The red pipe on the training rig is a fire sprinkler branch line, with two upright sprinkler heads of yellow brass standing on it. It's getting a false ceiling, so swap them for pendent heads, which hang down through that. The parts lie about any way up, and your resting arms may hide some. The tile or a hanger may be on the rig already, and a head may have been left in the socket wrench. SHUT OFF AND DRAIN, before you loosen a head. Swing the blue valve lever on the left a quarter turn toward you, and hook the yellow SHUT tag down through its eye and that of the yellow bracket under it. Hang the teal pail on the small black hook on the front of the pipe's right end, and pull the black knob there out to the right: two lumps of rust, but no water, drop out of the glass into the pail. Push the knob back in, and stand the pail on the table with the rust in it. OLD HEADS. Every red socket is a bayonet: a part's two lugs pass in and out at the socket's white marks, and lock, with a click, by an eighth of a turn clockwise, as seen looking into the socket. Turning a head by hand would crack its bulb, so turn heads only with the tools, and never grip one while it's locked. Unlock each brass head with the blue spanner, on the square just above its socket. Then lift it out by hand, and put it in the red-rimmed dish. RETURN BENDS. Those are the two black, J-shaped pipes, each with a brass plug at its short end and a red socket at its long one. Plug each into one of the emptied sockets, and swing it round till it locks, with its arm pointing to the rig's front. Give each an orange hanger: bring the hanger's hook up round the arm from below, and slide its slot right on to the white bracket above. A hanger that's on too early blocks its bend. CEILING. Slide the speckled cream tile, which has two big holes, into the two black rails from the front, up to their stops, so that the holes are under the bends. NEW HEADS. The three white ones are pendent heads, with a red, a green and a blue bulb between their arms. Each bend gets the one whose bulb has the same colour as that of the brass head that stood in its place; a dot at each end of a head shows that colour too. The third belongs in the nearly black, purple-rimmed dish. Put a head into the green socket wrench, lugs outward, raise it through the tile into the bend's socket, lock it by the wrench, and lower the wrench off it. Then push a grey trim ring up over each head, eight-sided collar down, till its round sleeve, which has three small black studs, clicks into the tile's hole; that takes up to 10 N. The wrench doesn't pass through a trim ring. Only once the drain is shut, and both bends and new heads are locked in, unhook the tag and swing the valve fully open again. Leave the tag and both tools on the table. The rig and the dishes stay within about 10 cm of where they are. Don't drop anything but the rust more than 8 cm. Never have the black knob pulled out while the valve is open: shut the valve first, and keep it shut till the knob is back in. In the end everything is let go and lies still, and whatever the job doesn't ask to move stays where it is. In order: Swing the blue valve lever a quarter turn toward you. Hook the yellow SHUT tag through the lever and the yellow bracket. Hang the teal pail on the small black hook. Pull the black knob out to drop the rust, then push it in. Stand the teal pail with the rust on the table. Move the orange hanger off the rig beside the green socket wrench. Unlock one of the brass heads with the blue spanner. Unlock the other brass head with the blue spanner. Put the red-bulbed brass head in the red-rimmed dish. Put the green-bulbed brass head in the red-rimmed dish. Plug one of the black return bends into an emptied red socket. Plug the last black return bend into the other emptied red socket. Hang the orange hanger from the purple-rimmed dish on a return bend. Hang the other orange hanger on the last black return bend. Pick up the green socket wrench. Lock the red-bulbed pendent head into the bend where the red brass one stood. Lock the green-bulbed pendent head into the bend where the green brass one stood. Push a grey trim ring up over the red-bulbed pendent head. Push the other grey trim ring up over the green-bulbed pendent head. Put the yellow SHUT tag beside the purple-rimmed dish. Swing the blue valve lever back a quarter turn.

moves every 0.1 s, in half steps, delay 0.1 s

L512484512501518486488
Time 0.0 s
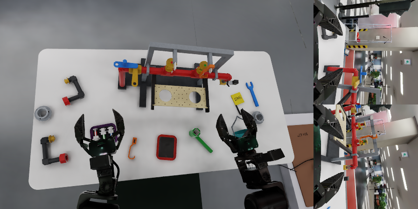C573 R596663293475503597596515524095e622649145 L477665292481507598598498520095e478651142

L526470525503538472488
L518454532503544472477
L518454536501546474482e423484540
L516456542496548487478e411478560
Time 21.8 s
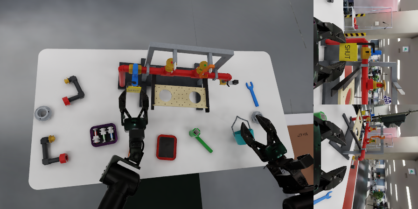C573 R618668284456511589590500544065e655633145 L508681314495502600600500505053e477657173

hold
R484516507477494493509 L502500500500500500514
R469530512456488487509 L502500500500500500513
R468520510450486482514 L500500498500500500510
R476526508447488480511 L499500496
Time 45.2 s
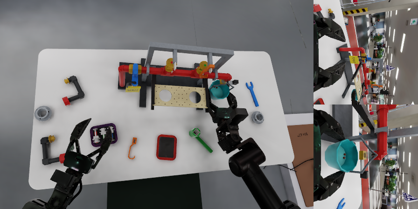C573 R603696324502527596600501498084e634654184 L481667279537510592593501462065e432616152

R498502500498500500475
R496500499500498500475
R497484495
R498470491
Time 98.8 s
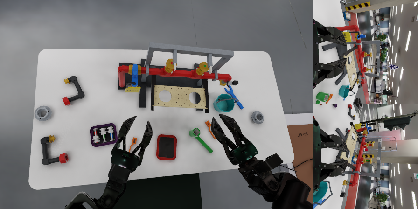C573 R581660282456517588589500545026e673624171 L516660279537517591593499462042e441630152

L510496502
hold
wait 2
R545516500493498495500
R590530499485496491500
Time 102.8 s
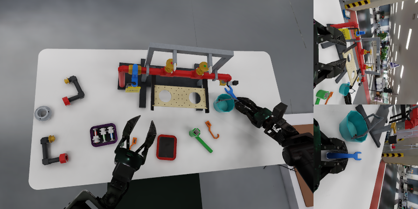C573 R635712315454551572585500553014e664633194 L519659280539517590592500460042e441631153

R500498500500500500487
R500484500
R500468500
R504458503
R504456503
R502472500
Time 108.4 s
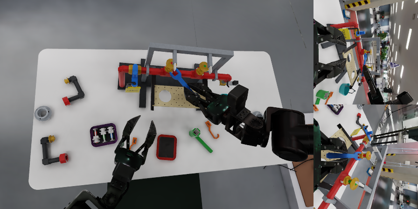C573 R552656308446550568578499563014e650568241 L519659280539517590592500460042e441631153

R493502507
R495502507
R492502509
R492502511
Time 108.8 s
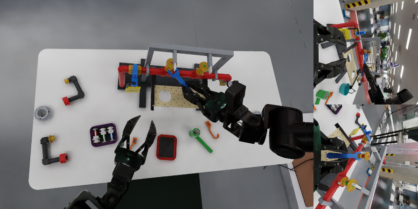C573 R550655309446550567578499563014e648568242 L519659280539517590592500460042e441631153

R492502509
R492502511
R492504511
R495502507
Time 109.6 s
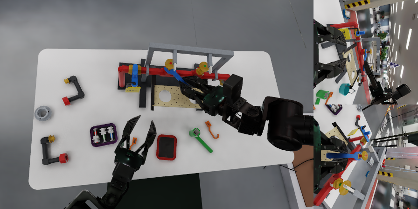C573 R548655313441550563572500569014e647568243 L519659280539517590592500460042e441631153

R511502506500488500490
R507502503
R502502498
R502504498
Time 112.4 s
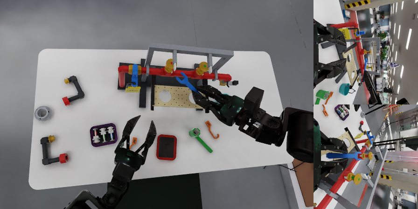C573 R561654302437547561570502571014e660568232 L519659280539517590592500460042e441631153

R572494465498512510490
R571502493496516501490
R556506525498516491490
R548512546499516484490
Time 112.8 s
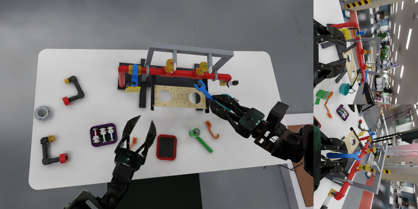C573 R575654297441546566576506564014e672571220 L519659280539517590592500460042e441631153

R530508544499510485490
R518502536500506490490
R508500520501502494490
R503498507
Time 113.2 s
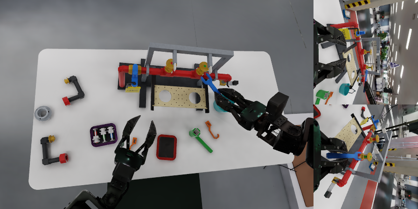C573 R581656304450551570581500559014e670568222 L519659280539517590592500460042e441631153

hold
hold
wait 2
R497502504
R495504505
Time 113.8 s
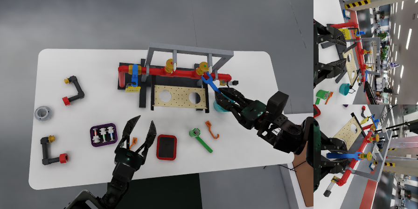C573 R582656305450551570581499559014e670568222 L519659280539517590592500460042e441631153

R492504509
R492502511
R492500511
R492500509
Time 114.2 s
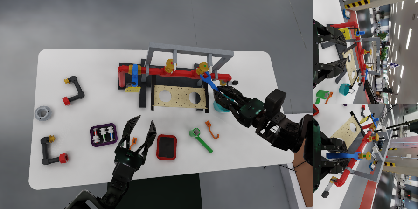C573 R580656306450551570581499559014e668568224 L519659280539517590592500460042e441631153

R492500509
R492500511
R489500512
R490500510
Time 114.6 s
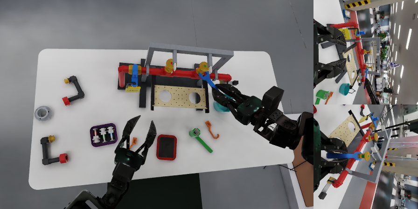C573 R579656308450551570581499559014e667568226 L519659280539517590592500460042e441631153

R492500511
R492500511
R498500510500490502490
R507500507500480502490
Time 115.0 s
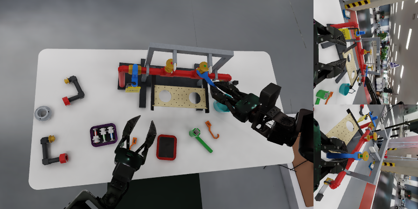C573 R577656311449551569580499560014e665567228 L519659280539517590592500460042e441631153

R511502506500484498490
R511502506500484498490
R511500508500480500490
R511502508500484500490
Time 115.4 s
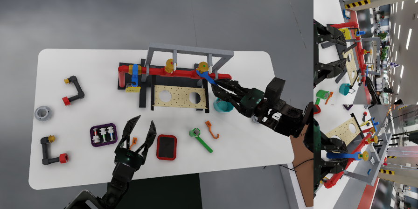C573 R579656312440551561571500570014e666567227 L519659280539517590592500460042e441631153

R506502503500494498490
R504502501
hold
hold
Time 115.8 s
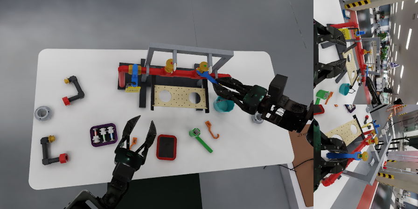C573 R580656313437551558568499574014e666567226 L519659280539517590592500460042e441631153

hold
R503502494
R508502491500502500490
R511502488
R513502486
R512500488
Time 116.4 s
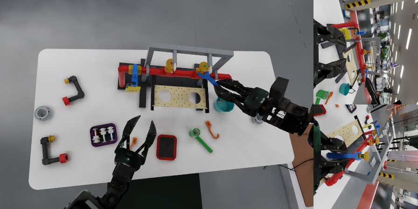C573 R581656311437551559568499573014e667567225 L519659280539517590592500460042e441631153

R512500490
R507498493
R508500491
R508500489
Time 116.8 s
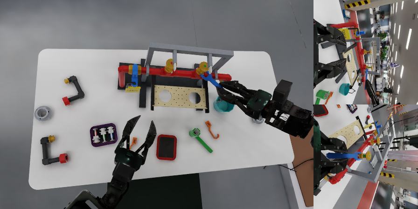C573 R584656309438551559568499573014e669568222 L519659280539517590592500460042e441631153

R511500488
R505500493
hold
hold
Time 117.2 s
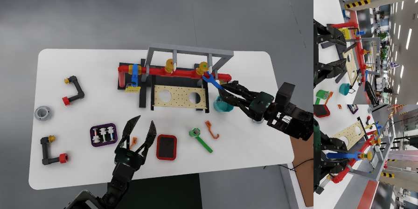C573 R585656308438551559568499573014e671567220 L519659280539517590592500460042e441631153

hold
R512488488500506492490
R529476477501512484490
R535452476505516474490
R539442479506520467490
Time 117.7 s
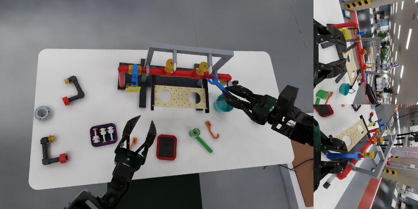C573 R590655304447557563573492568014e673564216 L519659280539517590592500460042e441631153

R540438485508520471490
R549450489505518476490
R568474497500514490490
R580488507497510504490
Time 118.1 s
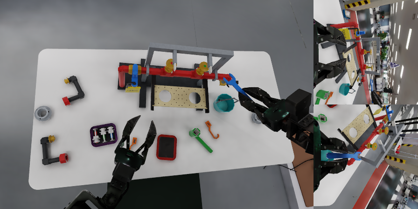C573 R601645301468564570578476557014e675558207 L519659280539517590592500460042e441631153

R599510515491508517490
R608518523491504525490
R617524525491506527490e520538451
R619526525491508527490e509516473
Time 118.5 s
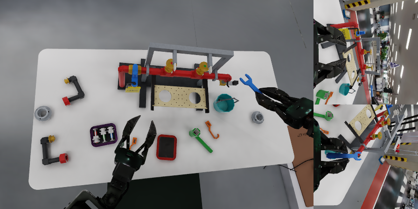C573 R619648303461564566581490557014e682566195 L519659280539517590592500460042e441631153

R614532524492506523490
R606540520490506520490
R580556519495506515490
R555572519500504510490
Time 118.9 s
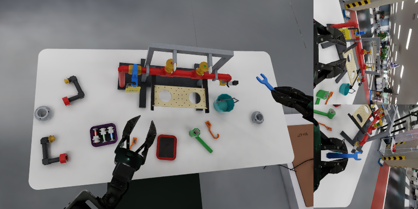C573 R639655307452561563583508555014e683574192 L519659280539517590592500460042e441631153

R515592515503502507490
R496600520508504502490
R479606516510504502490
R475610515510504500490
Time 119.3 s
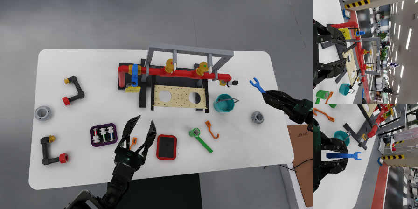C573 R642674310451557566583507555014e682596192 L519659280539517590592500460042e441631153

R473610515510502500490
R473608515511502498490
R479598512508504500490
R484590509506504499490
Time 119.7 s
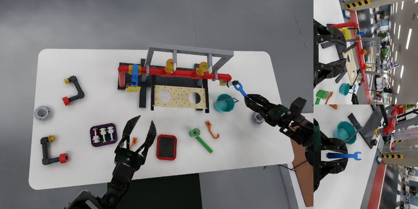C573 R636696313453553571584501555014e675618193 L519659280539517590592500460042e441631153

R493570507
R495552503
R501530504
R502518502
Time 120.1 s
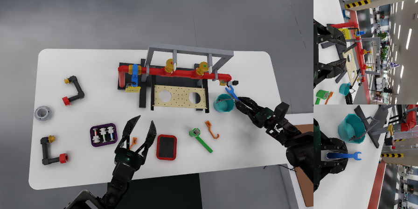C573 R634710314454552572584500554014e668628195 L519659280539517590592500460042e441631153

R502508502
hold
hold
hold
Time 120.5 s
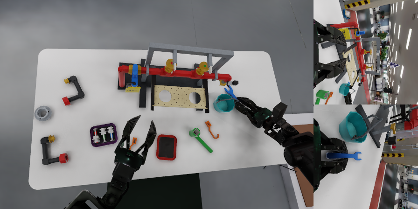C573 R635711314454552572584500554014e666630195 L519659280539517590592500460042e441631155

hold
R502500500500500500514 L517492526498514502500
R500500500500500500514 L535484553495530505500
R502500498500500500512 L533474584499532506496
R503498496500500500505 L530474597499530506500
R509490483 L527476611497524504500
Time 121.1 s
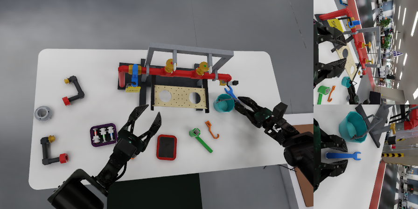C573 R635711315454551572584500554026e667629195 L526658290556523579581500442041e441633168

R517482473 L524474621500520502500
R524464462504502501500 L522478606500516502500
R523448454507504503500 L517482591500512502500
R517428444513510507500 L512486563500508502500
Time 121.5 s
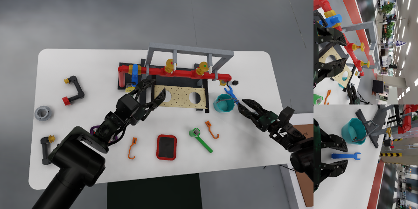C573 R638705309454549574585500553026e672623190 L531655311567525569572500430039e447637189

R511412443517514507500 L507492546500504502500
R497400440520516510500 L506498522
R491392441524518513500 L503500507
R487408442522516512500e521432486
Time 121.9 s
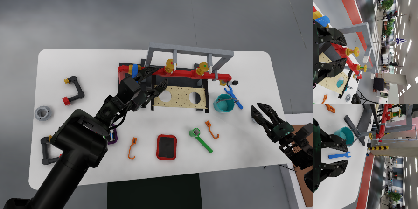C573 R640683300462532587591498541026e681608182 L533653318569526568570501428039e450637197

R487424451518514512500e515446499
R490446466511510508500
R490464476507504505500
R494484487
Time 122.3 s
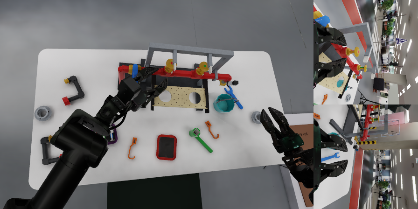C573 R639668292469518593595500531026e684597182 L533653318569526567570501428039e450637197

R499498496
hold
hold
hold
